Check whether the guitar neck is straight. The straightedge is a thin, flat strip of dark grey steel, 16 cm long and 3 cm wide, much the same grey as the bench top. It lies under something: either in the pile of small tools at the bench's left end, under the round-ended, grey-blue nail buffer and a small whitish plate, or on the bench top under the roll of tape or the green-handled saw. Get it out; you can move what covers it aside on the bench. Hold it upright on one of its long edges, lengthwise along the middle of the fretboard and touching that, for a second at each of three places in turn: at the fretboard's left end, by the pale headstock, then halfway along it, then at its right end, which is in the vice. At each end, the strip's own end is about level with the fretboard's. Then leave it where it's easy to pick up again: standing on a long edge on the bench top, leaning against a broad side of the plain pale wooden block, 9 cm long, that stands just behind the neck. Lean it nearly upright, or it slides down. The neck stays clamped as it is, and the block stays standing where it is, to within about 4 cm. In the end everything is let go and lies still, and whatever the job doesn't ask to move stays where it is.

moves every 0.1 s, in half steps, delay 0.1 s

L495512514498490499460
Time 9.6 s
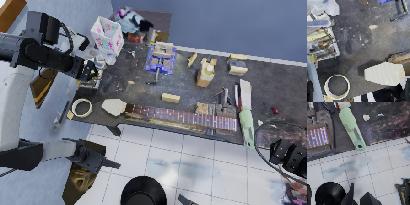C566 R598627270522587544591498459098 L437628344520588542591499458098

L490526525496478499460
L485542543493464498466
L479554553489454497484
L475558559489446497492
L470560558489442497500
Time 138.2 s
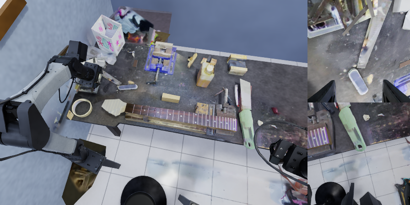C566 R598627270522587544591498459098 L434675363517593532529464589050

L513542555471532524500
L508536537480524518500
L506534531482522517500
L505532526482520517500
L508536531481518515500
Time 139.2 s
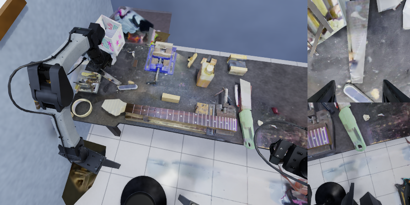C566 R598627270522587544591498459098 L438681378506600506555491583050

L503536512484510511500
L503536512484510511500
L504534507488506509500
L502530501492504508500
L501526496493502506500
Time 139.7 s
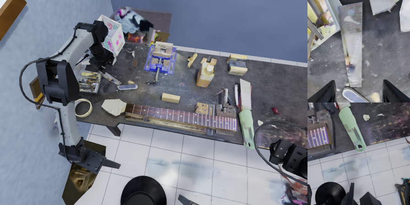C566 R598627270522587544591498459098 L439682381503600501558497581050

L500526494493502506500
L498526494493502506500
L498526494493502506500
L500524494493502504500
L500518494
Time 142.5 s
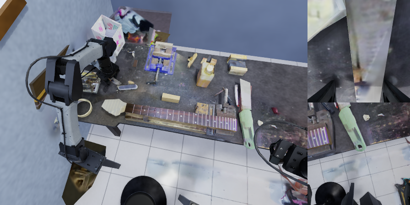C566 R598627270522587544591498459098 L441700374499600494558506581050

L510498506508496498500
L507504504506496498500
L507508504
L507508502
L506508500
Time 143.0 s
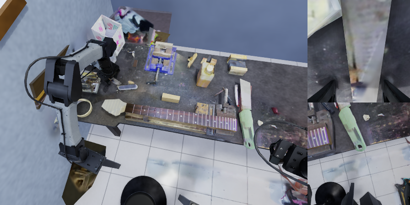C566 R598627270522587544591498459098 L442700374499600497558503581050

L506508500
L506508500
L506508500
L506508500
L506508500
L506508500
L506508500
L506508500
L506508500
L506508500
L503508497
L503508497
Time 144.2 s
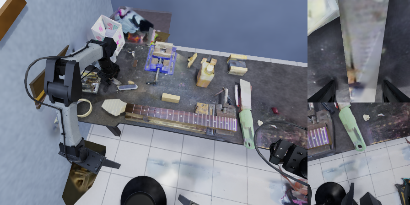C566 R598627270522587544591498459098 L442700375499600498557502582050

L506506500499498498489
L510506506499498498489
L507506502498498499495
L505506503
L505504503
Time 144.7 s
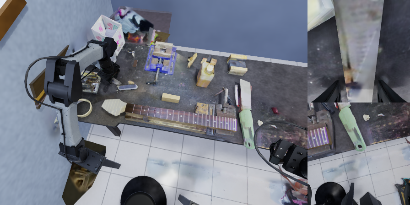C566 R598627270522587544591498459098 L443700375500600499558501582040

L505504505
L505506505
L505504505
L505504503
L505504503
L504506501
L504506501
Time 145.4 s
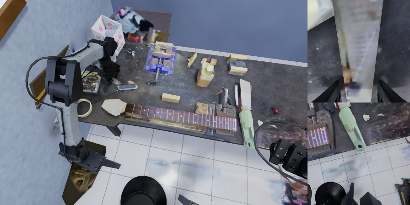C566 R598627270522587544591498459098 L443700376499600498557502582040

L504504499
L502504499
L502504499
L502504499
L500504500
L499504498
L499504498
L499504498
R500500500500500500460 L501504498500500500461
R500500500500500500460 L499504498500500500461
R500500500500500500460 L498504492496500501474
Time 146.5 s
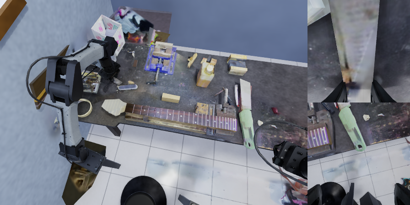C566 R598627270522587544591498459068 L444700377501600500557500582027

R500500500500500500469 L496504493496500501474
R500500500500500500481 L496504493496500501474
R500500500500500500495 L498504494
L498504494
L496504495
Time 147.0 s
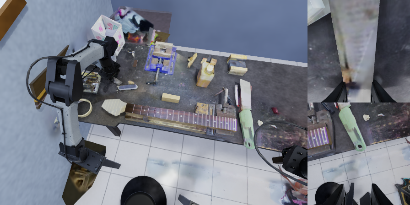C566 R598627270522587544591498459028 L444700377500600499557500582027

L496504495
L496474495
L496444495
L498444499
L508420512515512500490
L514400515521522501490
L513400517521522501490
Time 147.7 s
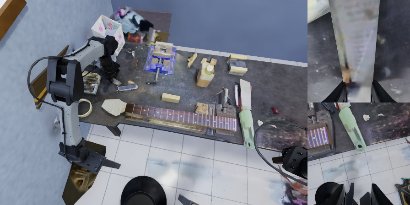C566 R598627270522587544591498459028 L444698373499600492558507581027

L515398523530532502490
L513400524536540503490
L516404521538548504490
L516412514539550506490
L512426505534552510490
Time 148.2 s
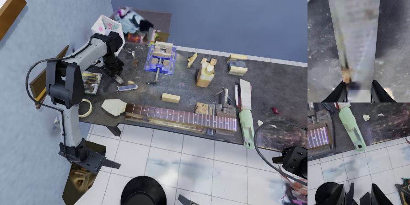C566 R598627270522587544591498459028 L450690375499600502574500567027

L509432502532552510490
L509430502532552510490
L509426504534552511490
L511424503534552511490
L511424501535552513490
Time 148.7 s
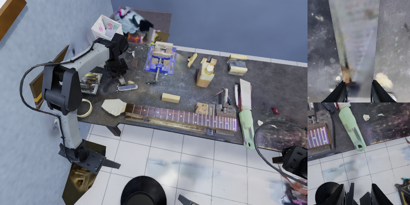C566 R598627270522587544591498459028 L455688374499599515591495540027

L508426500535550513490
L508426500535550513490
L508424498535550515490
L510424497535550515490
L509424495538548517490
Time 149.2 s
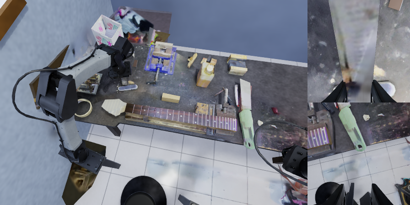C566 R598627270522587544591498459028 L461685373501596528600497509027

L509424495538548517490
L507424494536548517490
L507424494536546519490
R484502509500494500500 L506424492538546519490
R467506517501488502500 L508424490539546521490
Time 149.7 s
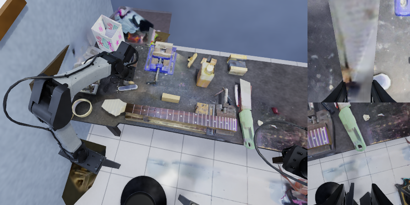C566 R598627270522587544591498459028 L466681371504591542597505478027

R445510527503478503500 L505422488539544521490
R430516533503474503500 L505422488539542521490
R445510525503480503500 L496430493531530514490
R440510525504480505500 L496430493531528516490
R432512531505476505500 L500430492533530516490
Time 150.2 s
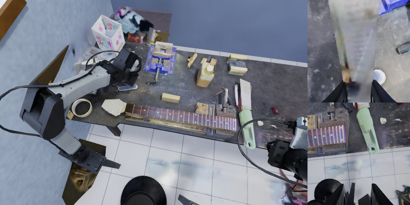C566 R589629275515587547596498473028 L470678368509585553587519455027

R440510525504480505500 L498432492530526512490
R438510525504480507500 L497430490533528514490
R432512531504476507500 L499428490535528515490
R440512525504480505500 L497432488531524514490
R436514526502478506500 L497430488533526514490
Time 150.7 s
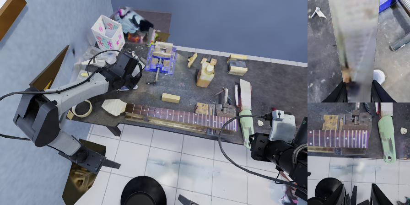C566 R577630282506586551599500489028 L473675365513579560575532442027

R429516530502476506500 L497430488535528515490
R440514525502480506500 L494434487531522514490
R439520527500480508500 L496432485533524516490
R432524533500476508500 L496430485536524517490
R441524528498480507500 L492434488532520512490
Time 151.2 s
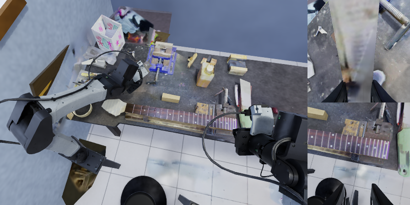C566 R565631288496584554600501505028 L476672362517572567560546435027

R437526527496478507500 L492432486533522514490
R430524533498474507500 L493432483536524517490
R441522526498478507500 L491436484533520514490
R437524527497476505500 L491434484535520515490
R430522532499472504500 L490434480538520517490
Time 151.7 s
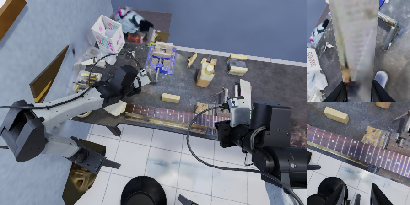C566 R553634294486583554598504520028 L478669359523565573544560433027

R438522525497476505500 L489438482533516514490
R437522527497474505500 L488438480533518516490
R428516532501470504500 L488436480538520517490
R437512527503474503500 L489440482533516514490
R434508530504472505500 L486438479535516515490
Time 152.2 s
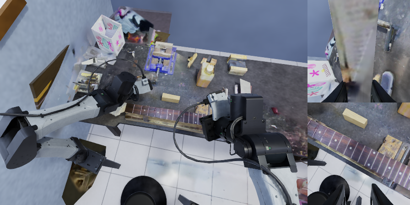C566 R541638300476584549594506534028 L479666355528556578527573437027

R426502534505470505500 L485438477538516517490
R436500530505472505500 L484442479533514514490
R432502531505470505500 L484442478536514517490
R427498536507468504500 L483442476540514518490
R434496530507472504500 L482446478533512514490
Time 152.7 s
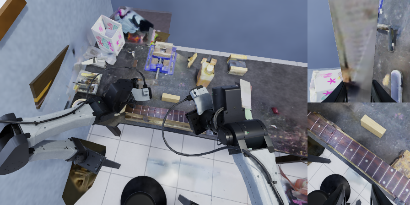C566 R530641306467583546587508548028 L480662350534547582510585448027

R430502532505470505500 L477446477536510517490
R425500535505468505500 L479442475540512518490
R434496530508472506500 L480446479535508513490
R429502530505470505500 L475448478536508517490
R424502533508468506500 L474448474538510519490
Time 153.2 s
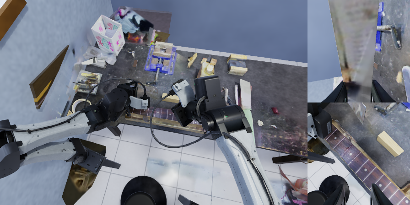C566 R518643312459581541578508562028 L480659345539537585494593463027

R433500527505472505500 L475452476533508514490
R430506525504468505500 L475452476535506515490
R425502531506468507500 L474452474540506516490
R432502525505470505500 L473456476535504513490
R437506519504472505500 L471458479533502514490
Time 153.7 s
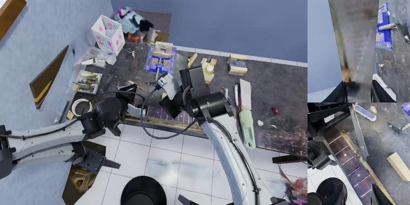C566 R506645319451579536567508574028 L480656339544526586480596481027

R443502518504474505500 L472458483530502512490
R446502517504476505500 L474460482528502511490
R449504512503478503500 L475462484525500508490
R458504507503482503500 L476462488522500504490
R464502506503484503500 L477464490521498502490
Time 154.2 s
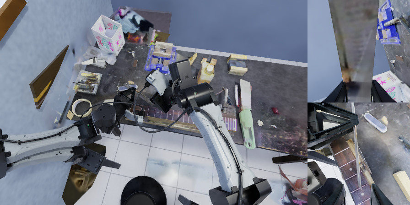C566 R498646323446578531558508581028 L478655336546519587469595496027

R468500505501486504500 L477464492519498501490
R468502505501486504500 L479466491518498499490
R466504505501486504500 L477464492518498499490
R466504505501486502500 L479464491516498500490
R468504505501486502500 L479466491516498498490
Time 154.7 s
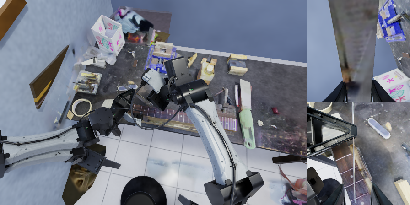C566 R495646325443577529553508584028 L477654334548515586465594504027

R473504501501488504500 L480466495514496496490
R479504498501490504500 L479470498511496495490
R482502496501492502500 L481468499509496494490
R483502498501494502500 L481468499508496492490
R483502498501494502500 L481468499508494492490
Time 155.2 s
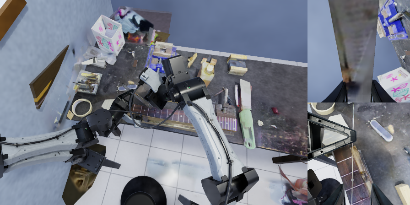C566 R493647326443577527551508586028 L477654333549513586463592507027

R483502498501494502500 L481470499508494492490
R487502497501494502500 L484476500506496492490
R491502498 L490486501503498495490
L494492502
L496496501
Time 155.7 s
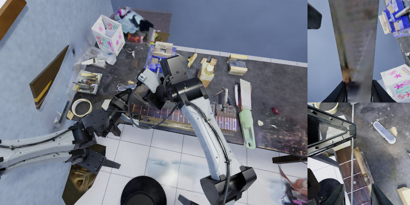C566 R491647325441577526549508587028 L475650333548509587466594509027

hold
hold
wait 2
R496512499
R491522498498502499500
R490534492495502497500
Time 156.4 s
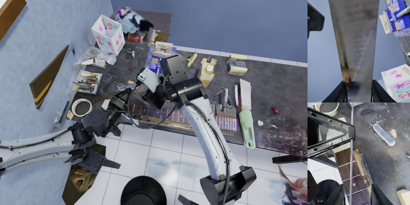C566 R490647326440576527548507588028 L475650333548508587466594510027

R497534488493504496500
R502532491493506496500
R504526493495508497500
R504524493495508495500
R505522488493508496500
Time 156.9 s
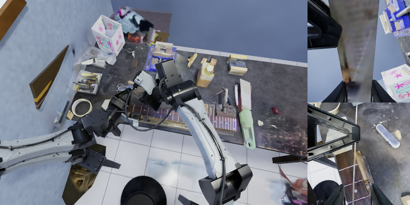C566 R487652326440576525547507588028 L475650333548509587466594509027

R504516491497508497500
R506518492497508497500
R510510491496508495500
R512498492497508497500
R512496492498506499500
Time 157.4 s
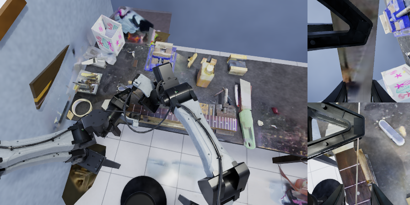C566 R486656325441577524547508588028 L475650333548509587466594509027

R511494493498506499500
R511494493499506498500
R511494493499506498500
R509490495
R506484498
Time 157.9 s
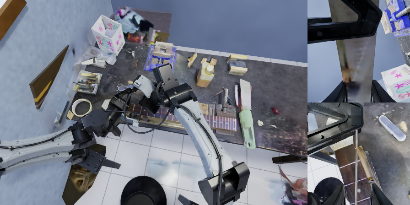C566 R487657324443578524549510587028 L475650333548509587466594509027

R504486499
R502494499
hold
R501504502
R501504502
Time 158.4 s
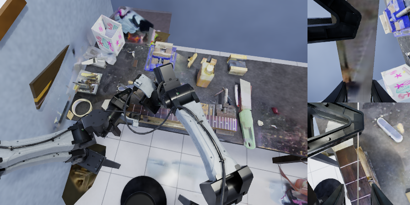C566 R487655324442578526550508586028 L475650333548509587466594509027

R501504502
R500504500
R500504500
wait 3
R501502502500500500471
R500502500500500500471
R500502500500500500492
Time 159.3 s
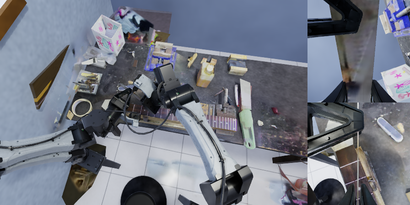C566 R487655324443578526550509586005 L475650333548509587466594509027

hold
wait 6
L502500499500500500526
L502500499500500500526
L502500499500500500521
R501494502
